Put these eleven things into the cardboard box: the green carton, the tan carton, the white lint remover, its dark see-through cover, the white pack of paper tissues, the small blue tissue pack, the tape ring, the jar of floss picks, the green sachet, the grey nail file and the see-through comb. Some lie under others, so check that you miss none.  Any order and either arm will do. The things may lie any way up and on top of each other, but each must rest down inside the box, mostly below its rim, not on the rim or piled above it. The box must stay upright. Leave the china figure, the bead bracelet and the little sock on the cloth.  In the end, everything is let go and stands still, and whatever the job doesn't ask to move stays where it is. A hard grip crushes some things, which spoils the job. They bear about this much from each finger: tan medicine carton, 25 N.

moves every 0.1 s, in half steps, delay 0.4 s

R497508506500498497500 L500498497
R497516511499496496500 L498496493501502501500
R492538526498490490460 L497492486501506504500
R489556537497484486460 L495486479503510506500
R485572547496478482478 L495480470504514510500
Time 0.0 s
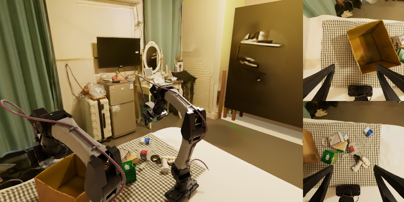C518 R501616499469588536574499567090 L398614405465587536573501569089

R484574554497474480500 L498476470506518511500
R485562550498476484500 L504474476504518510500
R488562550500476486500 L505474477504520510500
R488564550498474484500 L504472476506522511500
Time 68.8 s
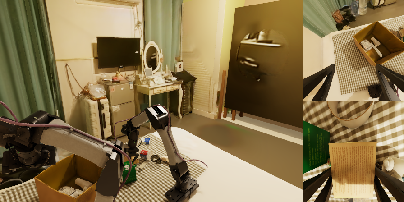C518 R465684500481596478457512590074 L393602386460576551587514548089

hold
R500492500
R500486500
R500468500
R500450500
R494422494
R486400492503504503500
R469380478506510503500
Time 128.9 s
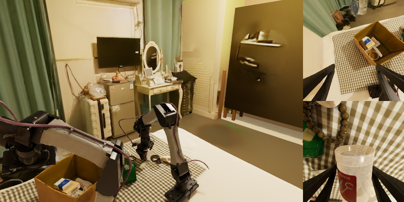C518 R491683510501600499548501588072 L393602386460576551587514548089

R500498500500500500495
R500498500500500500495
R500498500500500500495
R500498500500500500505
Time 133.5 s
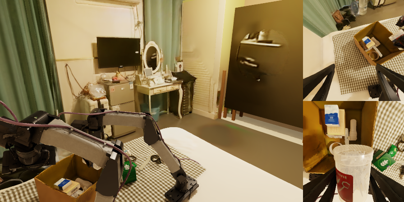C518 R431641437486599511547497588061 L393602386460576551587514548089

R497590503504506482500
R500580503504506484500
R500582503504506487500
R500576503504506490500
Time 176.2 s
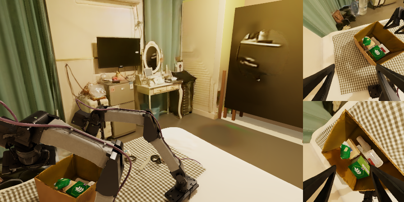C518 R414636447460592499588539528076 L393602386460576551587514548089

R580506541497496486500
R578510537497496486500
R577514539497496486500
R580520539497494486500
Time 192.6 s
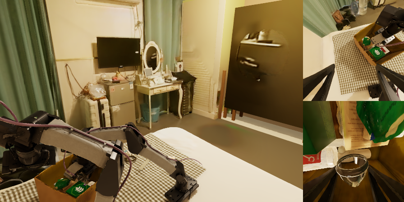C518 R411670450487599507414485548066 L393602386460576551587514548089

hold
R499492499500498503500
R499484499501496504500
R497462500502496510500
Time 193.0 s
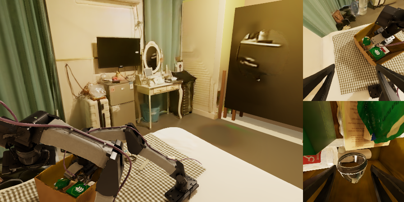C518 R411671450488599507414486548076 L393602386460576551587514548089

R497438500502496516500
R499400501502498527500
R496360501502498535500
R497334506502498541500
R500330508503500542500
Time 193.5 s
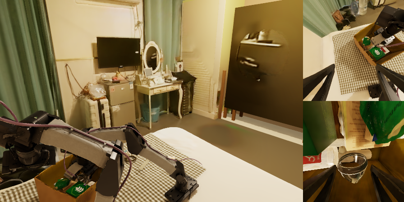C518 R411671450488599507413486547076 L393602386460576551587514548089

R523358522502500530495
R544384535502500516495
R566422547500500500490
R583450558500502489490
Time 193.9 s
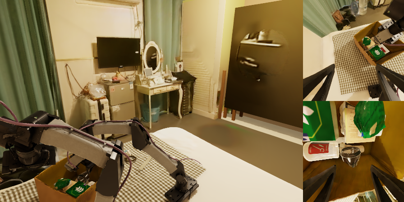C518 R412656450477597508414476546076 L393602386460576551587514548089

R584462557497502486490
R590468548496500485490
R591472544496498485490
R595476543496496485490
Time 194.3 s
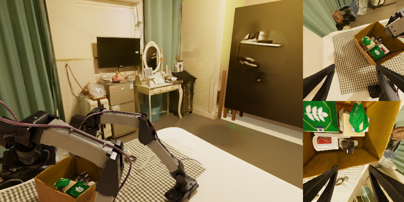C518 R417642454471595509416470545065 L393602386460576551587514548089

R571474530494496492490
R568478530494498494494
R571484530494498494500
R581490537494498492500
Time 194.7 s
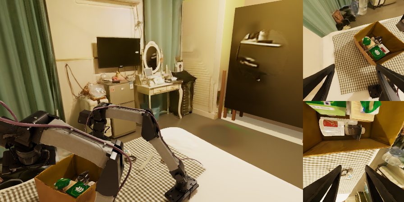C518 R429640464481598509414479546050 L393602386460576551587514548089

R583494544496498493500
R581502543494498494500
R570504532494496497500
R560512530496496501500
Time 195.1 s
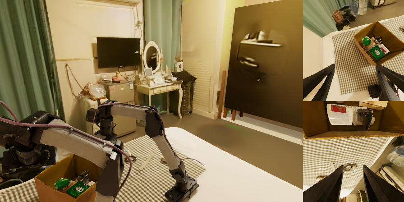C518 R439641470489599507412487546042 L393602386460576551587514548089

R554520530496496504500
R544516526497496506500
R543520531499496507500
R543526531499496510500
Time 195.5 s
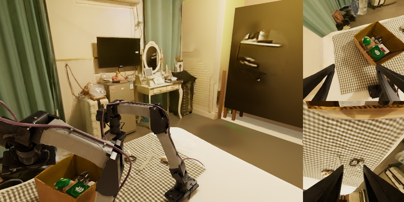C518 R452644477497600505412495547042 L393602386460576551587514548089

R543524528500498508500
R544526532502498510500
R544528535502498510500
R549532536502498510500
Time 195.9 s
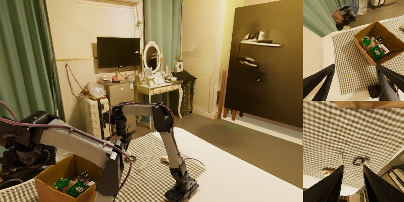C518 R460650482501600502411499546042 L393602386460576551587514548089

R551534539502496510500
R549536539502496510500
R550536538502496510500
R549538539502496510500
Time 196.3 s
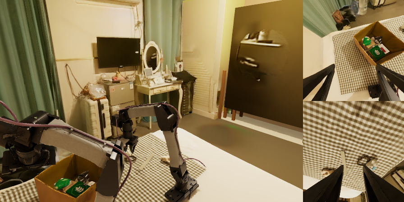C518 R469658487502600501412502547042 L393602386460576551587514548089

R550538538503494508500
R546534536503494508500
R530520526504494510500
R523514522504496510500
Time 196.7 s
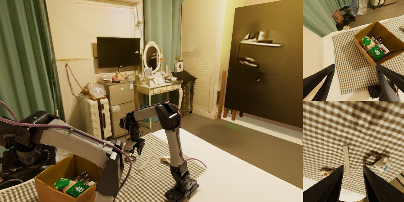C518 R479667493503600499412503547042 L393602386460576551587514548089

R521514518503496508500
R524514515503498506500
R524514512
R520512508
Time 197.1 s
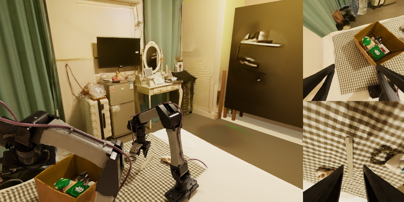C518 R486673499503600499411503546042 L393602386460576551587514548089

R518510507
R518510507
R518510504
R520512503499500501500
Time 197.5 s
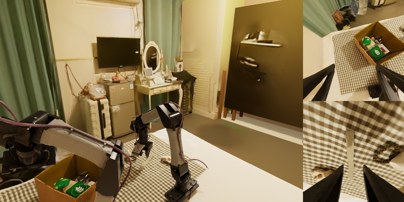C518 R489676501502600500411502545042 L393602386460576551587514548089

R518510501
R514508500
R513508496
R510508493
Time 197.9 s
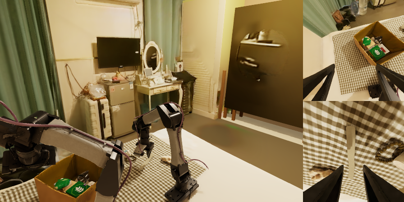C518 R491678503501600501411501545042 L393602386460576551587514548089

R511508491
R511506491
R511506491
R507504493
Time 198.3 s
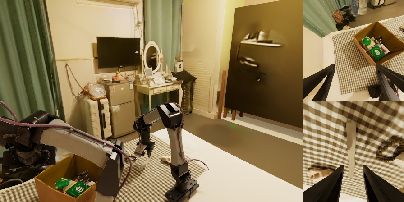C518 R492678504501600501410500544042 L393602386460576551587514548089

R503500497
hold
hold
hold
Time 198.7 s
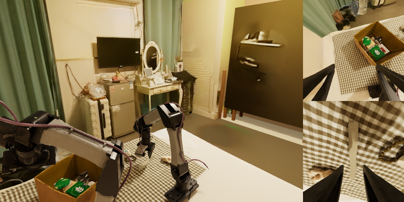C518 R493679504501600500410501545042 L393602386460576551587514548089

hold
hold
R500502500
R500508500
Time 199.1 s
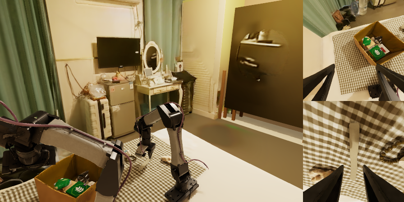C518 R493679503501600500411501545042 L393602386460576551587514548089

R500510500500502500500
R500512503
R499514504
R500516503
R501520501
R501524501
R501526499499504499500
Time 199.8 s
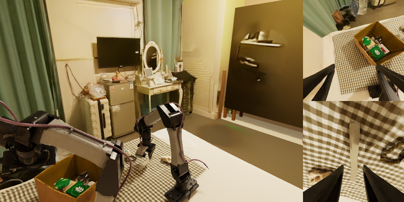C518 R493680503501600500411501545042 L393602386460576551587514548089

R500526500
R500526500
R499524501
R500526500
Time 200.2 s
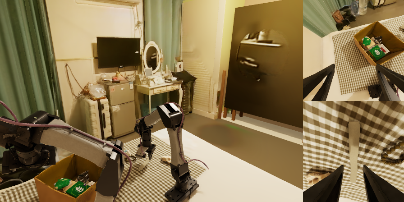C518 R493682503500600501411500545042 L393602386460576551587514548089

R500528500
R500526500
R500526500
R500526500
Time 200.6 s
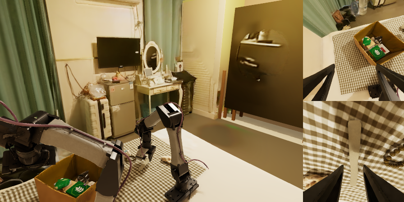C518 R493684503500600501411500545042 L393602386460576551587514548089

R500526500
R501526499
R500528500
R500526500
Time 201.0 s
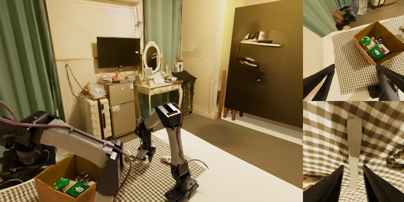C518 R493687503500600501411500545042 L393602386460576551587514548089

R500526500
R500500500500500500500
hold
hold
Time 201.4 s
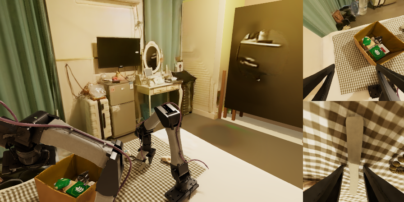C518 R493689503500600501411500545042 L393602386460576551587514548089

hold
R500500500500500500495
R500500500500500500495
R500500500500500500490
R500500500500500500490
R500500500500500500490
R500500500500500500490
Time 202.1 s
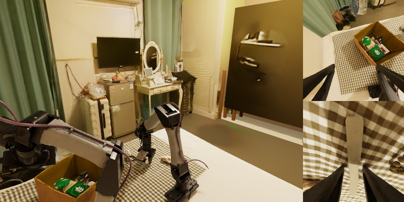C518 R493689503500600501411499545039 L393602386460576551587514548089

R500500500500500500490
R500500500500500500490
R500500500500500500490
R500500500500500500495
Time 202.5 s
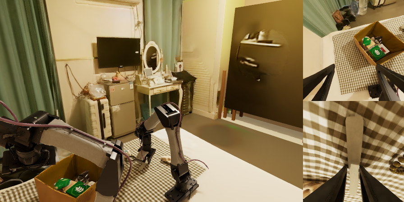C518 R493689503500600501411499545024 L393602386460576551587514548089

R500500500500500500495
R500494500500500500495
R500490500500500500505
R500474500
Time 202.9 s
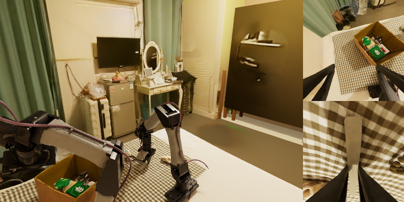C518 R493689503500600501411499545020 L393602386460576551587514548089

R500458500
R499434501
R496418504
R497436503
R503462497
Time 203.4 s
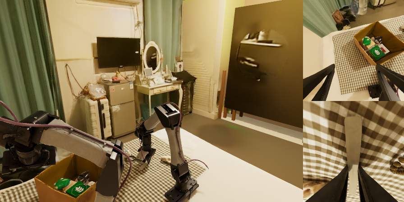C518 R494689503500600500411500545020 L393602386460576551587514548089

R506484491
R504488493
R501488499
R500488500
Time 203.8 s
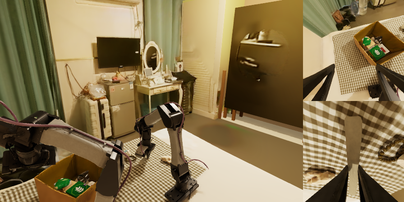C518 R493680504499600502411498545020 L393602386460576551587514548089

R497488503
R497490503
R497492503
R499496501
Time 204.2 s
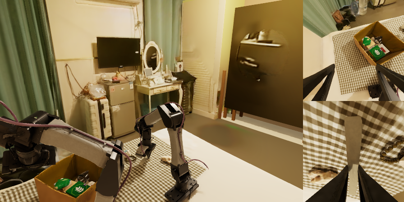C518 R494679503500600500411500545020 L393602386460576551587514548089

hold
hold
hold
R499494501
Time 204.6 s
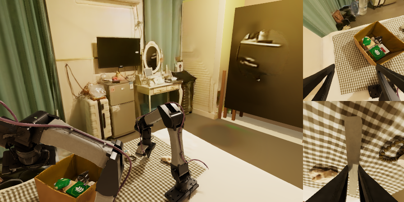C518 R493678503500600500411500545020 L393602386460576551587514548089

R497486500499502499500
R489470492499506499500
R481458482497510500500
R471444464494520500500
R458434448493528502500
R444426431490538502500
R435424420487548502500
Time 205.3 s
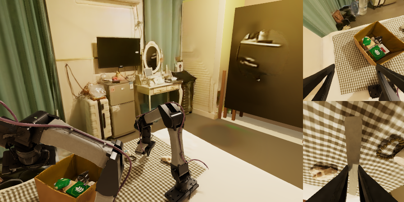C518 R492675504500600501411499546020 L393602386460576551587514548089

R434424413484554502500
R434424410483560500500
R435426412483562500500
R437428413482562499500
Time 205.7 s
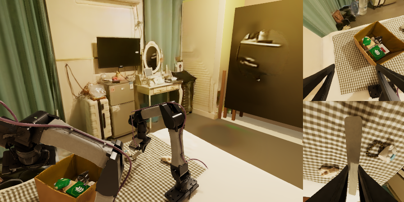C518 R484664498497600501416497555020 L393602386460576551587514548089

R437436416480562497500
R438446420479562496500
R438454423479560499500
R438456426480558503500
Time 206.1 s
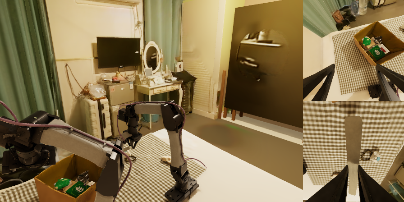C518 R470648485491600499431495572020 L393602386460576551587514548089

R438464432480554506500
R437472439482550507500
R446488453482542504500
R440496453480542503500
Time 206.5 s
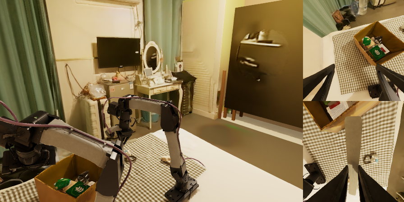C518 R459635473485599495450496587020 L393602386460576551587514548089

R433500449480544503500
R436504454483538503500
R431510450482538502500
R427512449479540502500
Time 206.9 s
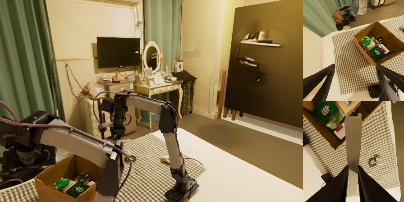C518 R452627463478597492469500595020 L393602386460576551587514548089

R427514454482538502500
R426518447479538502500
R420518444479542502500
R427518454480536503500
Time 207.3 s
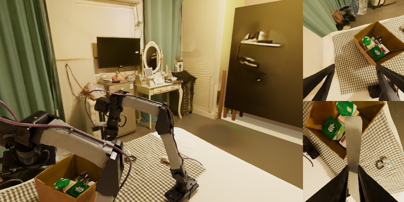C518 R444625455474596489485507599020 L393602386460576551587514548089

R420518450480536506500
R417518447477540509500
R425516460482532510500
R419516452479532513500
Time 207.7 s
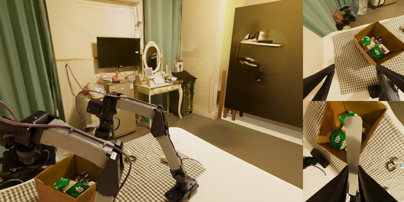C518 R435625446471595486501515599020 L393602386460576551587514548089

R410516449476536516500
R419514460483530514500
R417526456480528512500
R416536454480530509500
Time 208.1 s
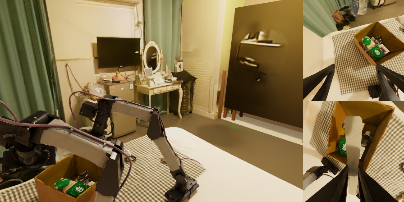C518 R429625439467593482515524596020 L393602386460576551587514548089

R417560459482528502500
R423582459486524495500
R440572473489518494500
R453580485494512492500
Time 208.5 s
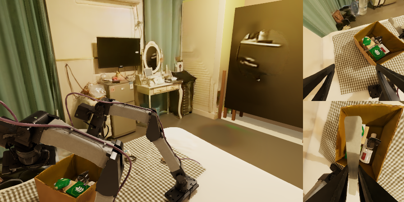C518 R421626432461590479527533591020 L393602386460576551587514548089

R463580492498508490500
R469594492500504486500
R472590492501502484500
R476584493503502486500
